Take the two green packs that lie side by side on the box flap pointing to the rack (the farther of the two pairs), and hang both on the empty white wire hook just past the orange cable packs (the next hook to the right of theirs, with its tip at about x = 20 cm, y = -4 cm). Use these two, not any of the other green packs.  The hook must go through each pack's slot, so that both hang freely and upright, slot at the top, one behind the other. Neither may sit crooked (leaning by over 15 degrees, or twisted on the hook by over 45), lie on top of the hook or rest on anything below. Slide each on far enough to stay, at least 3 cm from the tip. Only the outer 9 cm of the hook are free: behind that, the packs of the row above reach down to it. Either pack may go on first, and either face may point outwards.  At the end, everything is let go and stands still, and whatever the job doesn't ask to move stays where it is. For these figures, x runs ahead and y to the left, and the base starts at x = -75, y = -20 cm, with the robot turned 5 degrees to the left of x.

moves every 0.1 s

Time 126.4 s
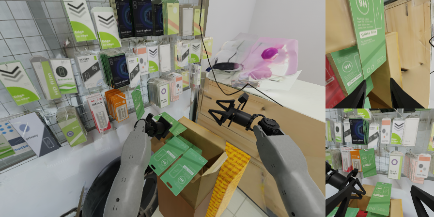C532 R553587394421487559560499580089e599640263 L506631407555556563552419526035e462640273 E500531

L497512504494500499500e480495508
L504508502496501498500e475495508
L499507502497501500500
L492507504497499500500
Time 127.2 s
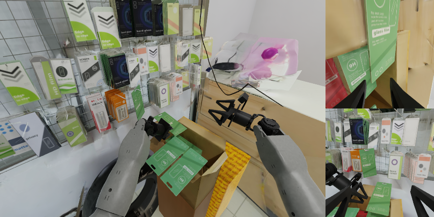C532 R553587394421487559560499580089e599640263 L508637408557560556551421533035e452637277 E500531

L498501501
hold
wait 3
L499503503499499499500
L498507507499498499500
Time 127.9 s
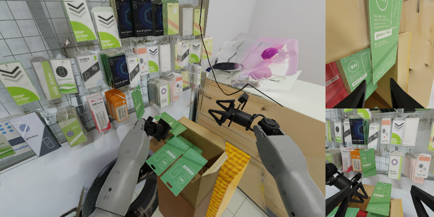C532 R553587394421487559560499580089e599640263 L507638409557561556550421535035e452636278 E500531

L501511511
L505513513500498500500e493492509
L510514514e494491511
L513512513
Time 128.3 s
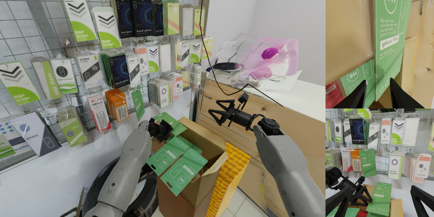C532 R554587394421487559560499580089e599640263 L510643414556561557550421536035e451634280 E500531

L506510512
L506507509
L506502504500500500495
L504500501500501499495
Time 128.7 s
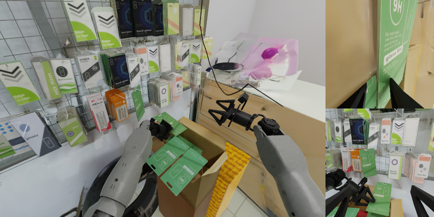C532 R553587394421487559560499580089e599640263 L510645417555561558549421536032e452632283 E500531

L502500500500501500490
L501501500500500500490
L501500499500500500490
L502500499500500500495
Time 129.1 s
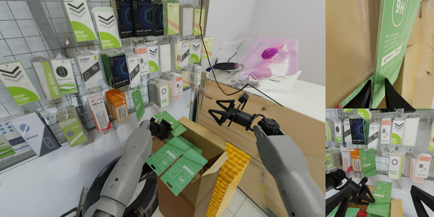C532 R553587394421487559560499580089e599640263 L510645418556560558548420536019e452632283 E500531

L501501499
L501502498
L501502498
L501502499
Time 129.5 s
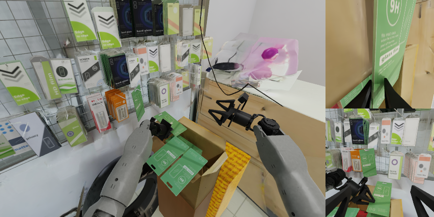C532 R553587394421487559560499580089e599640263 L510644418556559558548420536018e452632283 E500531

L500499499501501498495
L500495500503501496495
L499490500507501492492
L500485500510502488492e488507490
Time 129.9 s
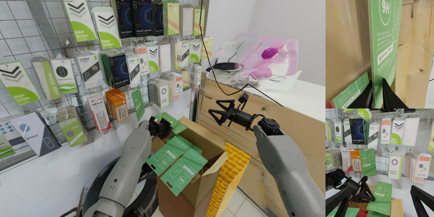C532 R553587394421487559560499580089e599640263 L511640419561550561542414529011e452633282 E500531

L500486499511502488494e489507490
L496488499510502490495
L497494498507501493495
L499498497504501495500
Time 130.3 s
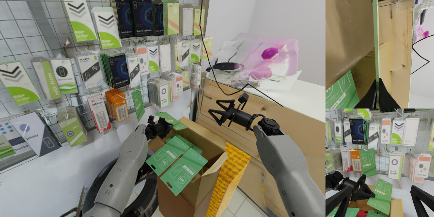C532 R553587394421487559560499580089e599640263 L511635419568534565530406517003e449635279 E500531

L499498499502501497500
hold
L499501499500500500505
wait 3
L498498494501500501490
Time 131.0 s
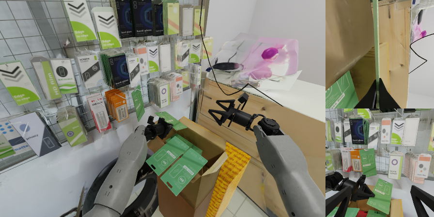C532 R553587394421487559560499580089e599640263 L511634418569532565529406516003e448636278 E500531

L498495488503500502497
L495490480506500505497
L492490476508499508497
L489489481511498511497
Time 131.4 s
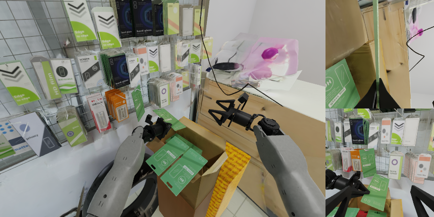C532 R553587394421487559560499580089e599640263 L508629412565530570536407507003e444638273 E500531

L487490488513497513497
L487491494514497513497
L486490497514497512497
L485491498514497513497
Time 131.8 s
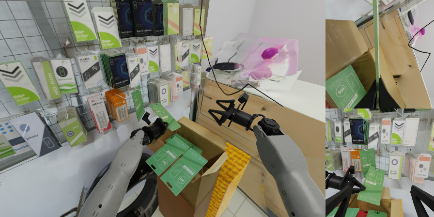C532 R553587394421487559560499580089e599640263 L503625411557527578552415492003e436639269 E500531

L486491497514497513497
L487491497514497513497
L487491498514497512497
L487491498514497513497e486499493
